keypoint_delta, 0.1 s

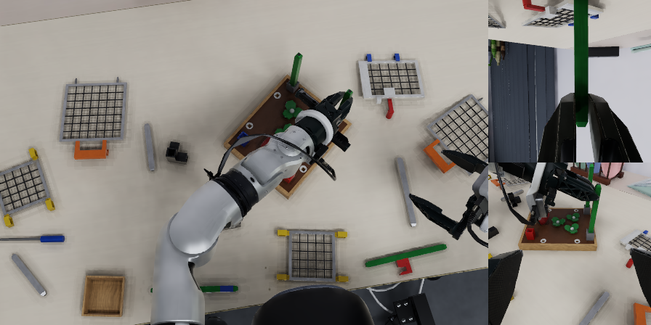R 279 762 208, -73 29 62, 64 -1 77, 83. L 165 806 352, 60 42 68, -75 0 66, 10. Camera 938, 0 96 29, 100 0 0

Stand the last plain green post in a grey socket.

R500500500497500497503500503 L500500500507500494493500507
